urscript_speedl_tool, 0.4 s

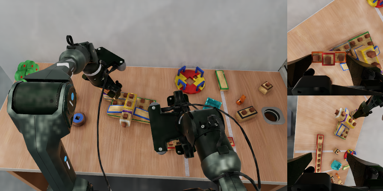R 93 570 309, -8 88 46, -16 -47 87, 99. L -130 645 495, 17 96 20, 78 -1 -62, 95. Camera 712, 0 81 58, 100 0 0

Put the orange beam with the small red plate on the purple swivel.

speedl(in_tool([-0.023, 0.034, 0.008, 0.03, -0.08, 0.49]), a=5) # right
rq_move(183) # right
speedl(in_tool([0.001, 0.001, -0.004, -0.02, -0.02, 0.00]), a=5) # left
rq_move(0) # left
